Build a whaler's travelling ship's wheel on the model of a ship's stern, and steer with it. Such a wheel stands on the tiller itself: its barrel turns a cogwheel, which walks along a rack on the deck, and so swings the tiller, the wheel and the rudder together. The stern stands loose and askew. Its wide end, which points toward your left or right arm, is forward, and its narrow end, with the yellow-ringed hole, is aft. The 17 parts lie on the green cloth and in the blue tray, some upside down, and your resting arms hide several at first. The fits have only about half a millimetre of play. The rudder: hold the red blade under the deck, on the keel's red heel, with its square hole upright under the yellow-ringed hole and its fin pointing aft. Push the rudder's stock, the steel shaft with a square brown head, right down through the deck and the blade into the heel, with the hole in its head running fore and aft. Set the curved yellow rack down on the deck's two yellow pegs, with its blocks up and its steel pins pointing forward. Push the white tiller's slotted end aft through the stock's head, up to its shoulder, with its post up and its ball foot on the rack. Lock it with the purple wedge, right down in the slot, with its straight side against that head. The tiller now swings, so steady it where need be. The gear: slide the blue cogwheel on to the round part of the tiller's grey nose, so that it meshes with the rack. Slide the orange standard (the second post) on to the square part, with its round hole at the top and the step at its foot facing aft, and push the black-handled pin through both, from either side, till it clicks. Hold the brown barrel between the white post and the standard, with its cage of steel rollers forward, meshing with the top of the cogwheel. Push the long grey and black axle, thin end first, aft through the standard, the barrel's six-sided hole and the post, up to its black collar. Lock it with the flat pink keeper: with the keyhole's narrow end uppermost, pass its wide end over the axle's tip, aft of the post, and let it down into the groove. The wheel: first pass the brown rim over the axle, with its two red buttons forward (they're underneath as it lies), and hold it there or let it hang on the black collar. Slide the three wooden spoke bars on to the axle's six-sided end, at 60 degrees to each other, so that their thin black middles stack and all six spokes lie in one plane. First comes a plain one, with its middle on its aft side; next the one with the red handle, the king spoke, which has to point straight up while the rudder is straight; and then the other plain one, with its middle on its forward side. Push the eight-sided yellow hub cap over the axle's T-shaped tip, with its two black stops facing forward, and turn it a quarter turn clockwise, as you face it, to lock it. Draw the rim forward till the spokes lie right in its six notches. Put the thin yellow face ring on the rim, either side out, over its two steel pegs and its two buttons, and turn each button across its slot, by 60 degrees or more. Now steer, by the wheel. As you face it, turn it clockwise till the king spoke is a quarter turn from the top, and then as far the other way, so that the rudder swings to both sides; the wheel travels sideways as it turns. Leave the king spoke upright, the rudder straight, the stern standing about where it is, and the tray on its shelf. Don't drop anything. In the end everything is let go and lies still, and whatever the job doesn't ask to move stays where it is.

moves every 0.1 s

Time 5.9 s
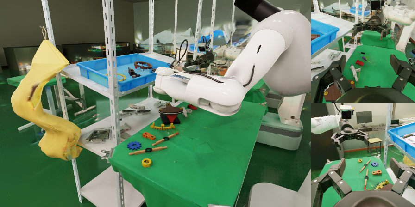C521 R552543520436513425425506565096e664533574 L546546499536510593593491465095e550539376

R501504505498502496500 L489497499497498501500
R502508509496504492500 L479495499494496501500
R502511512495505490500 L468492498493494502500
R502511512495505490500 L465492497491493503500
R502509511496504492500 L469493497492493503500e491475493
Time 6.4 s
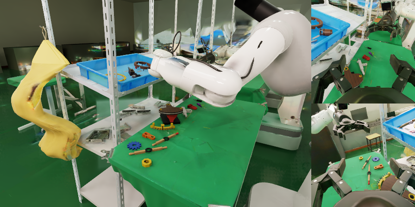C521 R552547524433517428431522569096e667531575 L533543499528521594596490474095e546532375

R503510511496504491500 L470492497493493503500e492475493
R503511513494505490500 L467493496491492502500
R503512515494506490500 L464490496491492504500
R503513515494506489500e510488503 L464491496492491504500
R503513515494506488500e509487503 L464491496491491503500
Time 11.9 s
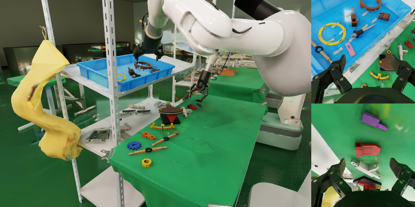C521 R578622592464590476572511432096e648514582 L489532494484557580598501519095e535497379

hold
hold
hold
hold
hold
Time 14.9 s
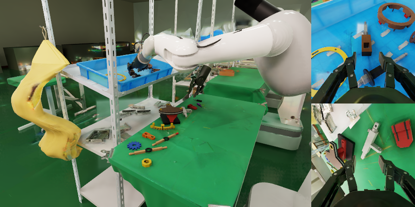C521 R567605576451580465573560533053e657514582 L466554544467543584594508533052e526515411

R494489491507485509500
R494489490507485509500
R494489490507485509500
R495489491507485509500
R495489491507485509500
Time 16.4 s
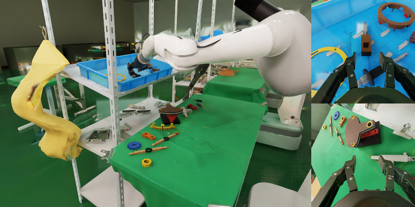C521 R558590560448570451488550586053e655514582 L466554545467543584594508532052e526515411

R495492495505491507500
R497495497502495504500
R497496497502496503500
R497495496503494504500
R496494495504493505500
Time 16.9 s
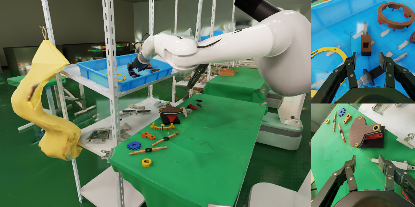C521 R557588557448569449474544586053e654514582 L466554545467543584594508532052e526515411

R496494496504494505500
R497495497503495504500
R498497500e499494501
Re500494501
R499498503
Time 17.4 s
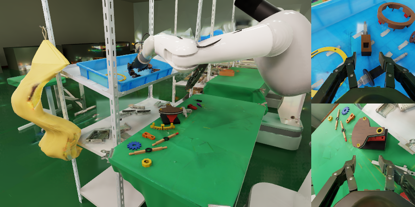C521 R556587556448568448467540585053e653512582 L466554545467543584594508532052e526515411

R499499503
R499499502
hold
hold
hold
R498496496503494504500
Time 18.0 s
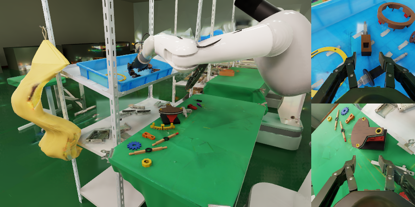C521 R556586556448568448466539586053e653512582 L466554545467543584594508532052e526515411

R495491491506488509500
R494489488507485510500
R494489487507485510500
R493490487507485511500
R494490488507486511500
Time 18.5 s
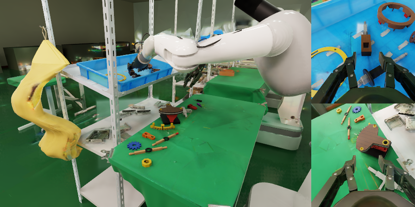C521 R553581551450566444439519577053e649512582 L466554545467543584594508532052e526515411

R494490488507486510500e493494501
R495490487508485511500e491492501
R494489487507485511500
R494489487507485511500
R494489487507486511500
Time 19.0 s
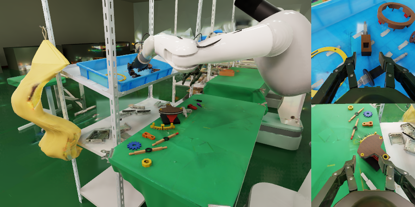C521 R551576545452564440419495559053e645510582 L466554545467543584594508532052e526515411

R494490488507486511500
R495490487507485511500
R494490487507485510500
R495490488507486511500e488490499
R495490487507486511500e490489500
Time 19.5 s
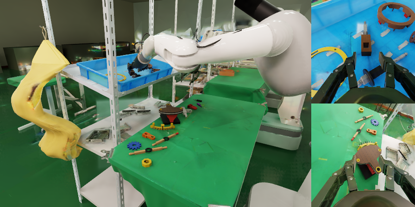C521 R549572539456564437410471534053e639508582 L466554545467543584594508532052e526515411

R495490488507486511500
R494489487507485511500
R495490488507485511500
R495491488507485511500
R495491488506486511500
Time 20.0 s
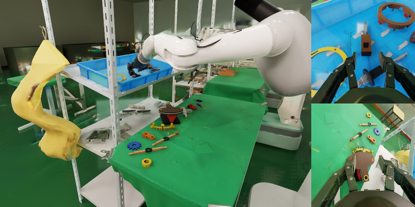C521 R547568534459564434412452508053e634506581 L466554545467543584594508532052e526515411

R495491487506486511500e489489498
R496491488507486511500e489487498
R495490488507486512500
R495491488506485512500
R496492488506485511500
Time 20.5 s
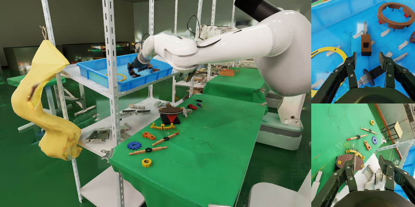C521 R545563528464564432428435477053e627501579 L466554545467543584594508532052e526515411

R496492488507486511500e486488495
R496492489507486511500e489486496
R496492490506486511500
R496493489506486511500
R498495490506487510500
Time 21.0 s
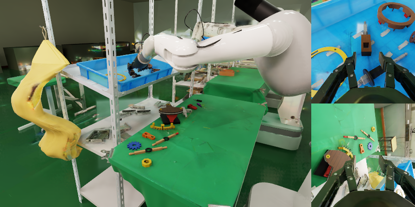C521 R543560523468565431451427453053e621497577 L466554545467543584594508532052e526515411

R498495492506488509500
R498499493503493505500
R497502493501497502500
R497505494e500494500
R498505493500498501500e500493500
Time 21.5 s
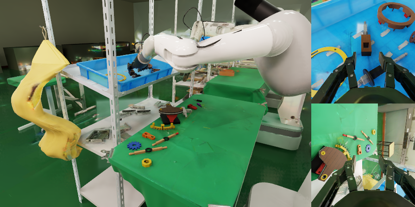C521 R542560520470566431460426446053e619495576 L466554545467543584594508532052e526515411

R497503493500498502500
R498502495
R500501497
hold
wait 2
L496504508500499501493
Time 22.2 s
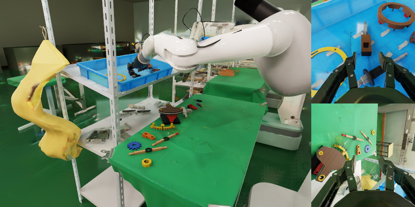C521 R541561519470566431462425445053e619495576 L466554545467543584594508532052e526515411

L493508515500499501493
L497507512500500500495
L497506510
L495506511
L496506512500500500500
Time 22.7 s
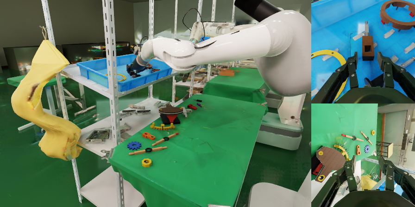C521 R541561519470566431462425445053e619495576 L462558551466543584594509533046e526517418

L498502508
L498501507
L497502506
L498502507
L498502507
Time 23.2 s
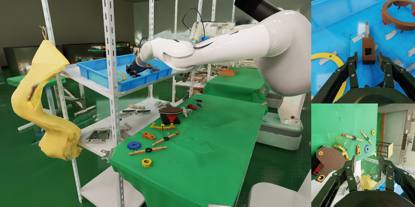C521 R541561519470566431462425445053e619495576 L461559554466543584594509533046e526518422

L498502507
L499502506
L500501503
hold
L500499500501500500468
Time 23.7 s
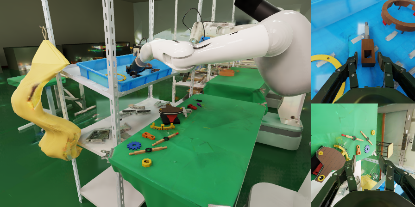C521 R541561519470566431462425445053e619495576 L461560556466543584594509533046e526518424

L500499500500500500468
L499500499500499500478
L499500499500499501487
L499500500500500501487
L499500500500500500487
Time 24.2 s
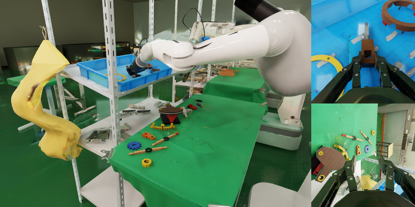C521 R541561519470566431462425445053e619495576 L461560556466542584594510534028e526518424

hold
hold
hold
hold
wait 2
L502489499
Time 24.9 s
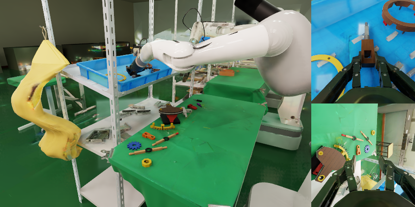C521 R541561519470566431462425445053e619495576 L461560556466543584594509534028e526518423

L504478497
L509471491503502499490
L515473485506503498490
L521481480507504496490
L525486478507505496490
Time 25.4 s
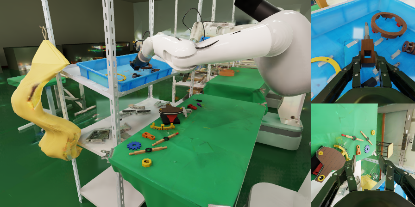C521 R541561519470566431462425445053e619495576 L469550551471539588596505529028e525516415

L525488477507505496490
L526489478507504496490
L526489478507504496490
L526489478507504496490
L514492485505502497490
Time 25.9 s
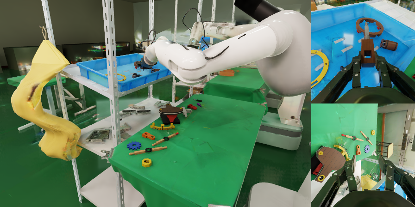C521 R541561519470566431462425445053e619495576 L484546540483530594598494520028e530523398

L516494485505502497490
L523492482506504497490
L527492477506504496490
L515493486504502497490
L516498486504503497490
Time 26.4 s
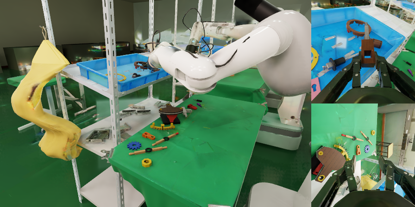C521 R541561519470566431462425445053e619495576 L494544533489524596598488514028e535527389

L523499482506504496490
L528503478506505494490
L526509481505504495490
L524515482505503495490
L525520483505504494490
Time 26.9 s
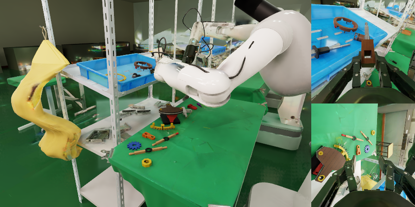C521 R541561519470566431462425445053e619495576 L509549524500515599598480503028e544536381

L514511489503502496490
L512511491503501496490
L517514489505502496490
L523524487505503495490
L514512493503502496490
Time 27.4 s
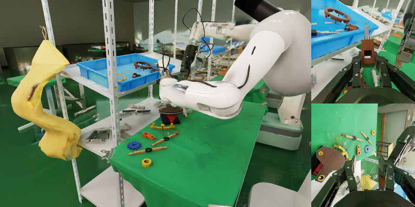C521 R541561519470566431462425445053e619495576 L518559518505510599596474498028e552545379

L514511493503502496490
L518515490505502497490
L526523488505503495490
L515511493503501496490
L513506494503501497490
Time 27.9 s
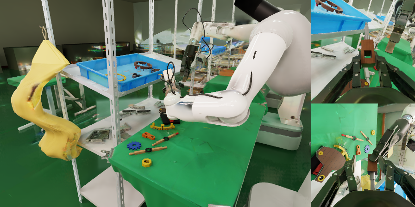C521 R541561519470566431462425445053e619495576 L527567514509504600595468493028e558551379

L514505493504501498490
L518509493504502497490
L513504495504501497490
L508501497503500498490
L507500497
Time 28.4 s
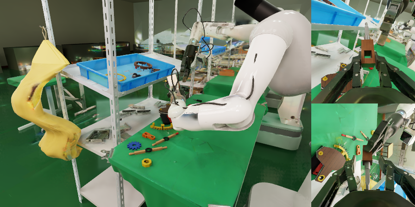C521 R541561519470566431462425445053e619495576 L534571511511499599593465490028e562554379

L507499497502501499490
L506498498
L505497499502501500490
L506498499503500500490
L506498498
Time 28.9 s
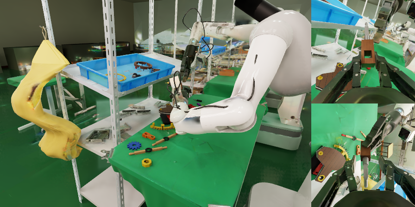C521 R541561519470566431462425445053e619495576 L538572510512497599593465487028e564556380

L505498498502500499490
L501496499
L498496500
L498496500
L498496500
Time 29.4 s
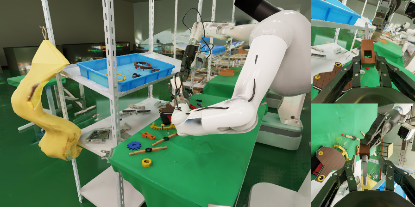C521 R541561519470566431462425445053e619495576 L539572510513496599592464487028e565556380

L498496500
L498497500
hold
hold
hold
R497507493500500500493
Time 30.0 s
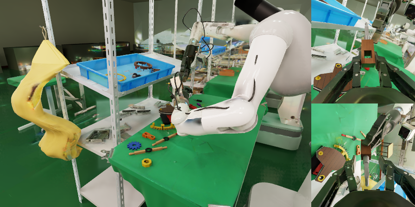C521 R541561518470566431462425445052e619495576 L538571510512495599592464487028e565556380

R495514486501500500493
R497511490501500500495
R498509493
R497511492
R498512490
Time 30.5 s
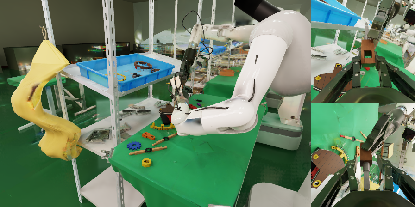C521 R539566513470566431463426445047e620498576 L538571510512495599592464487028e565556380

R498508494
R498506496e499497499
R498507495e499496499
R498504493
R498504493
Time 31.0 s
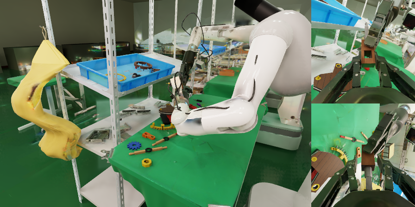C521 R538570510470566432463426445046e619498576 L538571510512495599592464487028e565556380

R498504494
R499505495
R499503497
R500502498
R500502499500500500469
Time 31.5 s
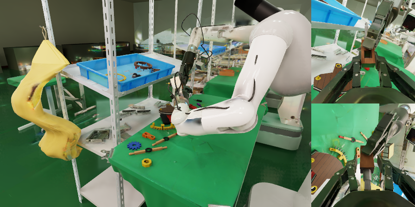C521 R537570509469566431463425445042e619498576 L538571510512495599592464487028e565556380

R501502500500500500469
R501501501500500499478
R500500500500500500488
R500500500500500500488
R500500500500500500488
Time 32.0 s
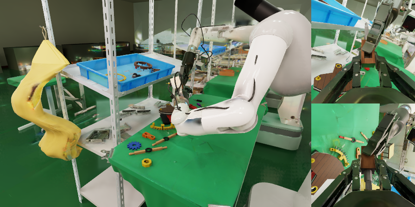C521 R538571509470566432463426445028e619499576 L538571510512495599592464487028e565556380

hold
hold
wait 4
L501500500500500500514
L501500500500500500513
L500501500499500500511
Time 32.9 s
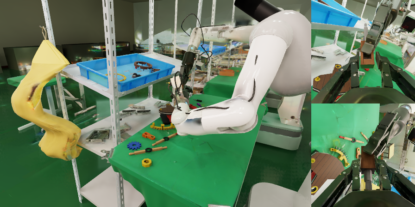C521 R538571509470566432462426445028e619499576 L538571510512495599592464487038e565556380

L499503499
L500502499
hold
hold
hold
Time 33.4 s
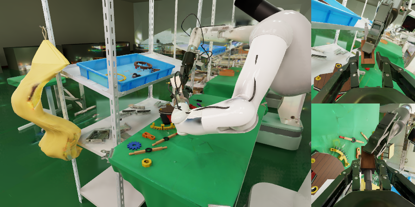C521 R538571509470566432462426445028e619499576 L538571510512496599592464487039e565556379

hold
L499501493
L498501486
L497500481
L497500479
L497500480
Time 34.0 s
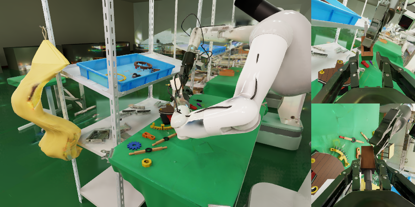C521 R538571509470566432462426445028e619499576 L537572502512496599592464487039e565554377

L497500483
R504505501498502498490 L498499490
R509511502495505495490 L499499497
R515517504492509492490
R518520505491510491490
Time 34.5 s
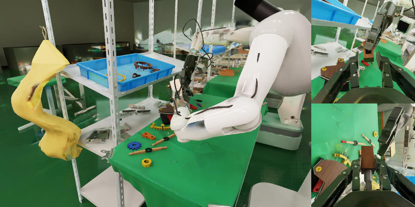C521 R542576509469563429453425454028e624503578 L537572499512496599592464487039e565553376

R521523505490512490490
R521523505489513489490
R522524505489512489490
R522523504489512489490
R522523503490513489490
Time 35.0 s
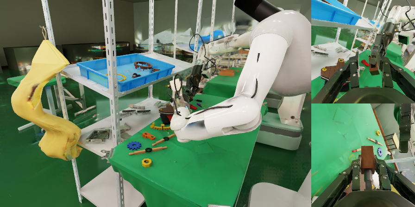C521 R552588511465556425432430480028e636513580 L537572499512496599592464487039e565553376

R522523502490513489490
R522522502489513489490
R522522502489513488490
R523522501490513488490
R523522501490513489490
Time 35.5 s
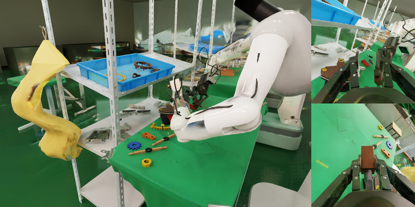C521 R563600512458549424418444509028e649521580 L537572499512496599592464487039e565553375

R523522501490513489490 Le496496499
R522521501490513489490 Le496496499
R522520500490513488490
R523521500489512488490
R523520499490512489490
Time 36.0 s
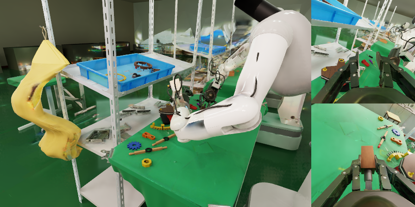C521 R574611512450545426414465537028e660527578 L537572499512496599592464487039e564553375

R523521499490513489490
R521519499490513489490
R521520500490513488490
R519519500491513489490
R517518500492512490490
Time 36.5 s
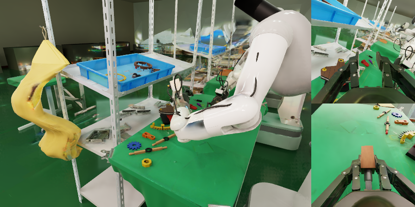C521 R585621511443544431420490559028e669531574 L537572499512496599592464487039e564552375

R511511500495508494490
R508508501495507495490
R507508501495507495490
R506507499496505495490
R502506498498502498490
